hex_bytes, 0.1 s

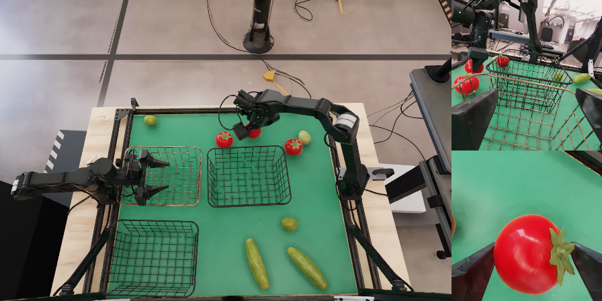R 105 984 558, -9 98 15, 86 0 51, 73. L -209 869 318, 100 7 6, 7 -17 -98, 80. Camera 1033, -1 90 43, 100 1 0

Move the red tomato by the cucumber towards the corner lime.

7FA8008078017FF7F6000800800800800800800000
